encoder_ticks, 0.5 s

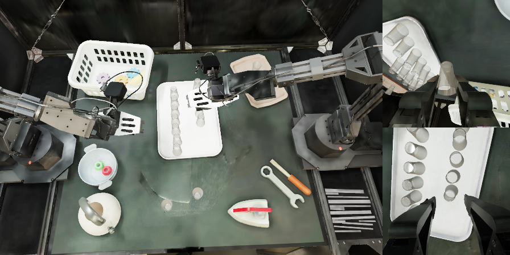R joints -5 5 19 -23 53 85, 107 -66 126, 32 21 -92, 22 -96 -15, 45. L joints -10 -12 44 39 49 -110, 45 160 111, 39 -32 -86, 25 94 -23, 32. Camera -295 -3 842, 41 -2 -91, -5 -100 0
1992,2106,2261,1784,2650,3016,45,1939,1911,2553,2488,2607,792,32

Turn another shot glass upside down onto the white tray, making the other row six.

1899,1865,2421,1764,2485,2749,46,2126,1789,2514,2345,2478,1059,27
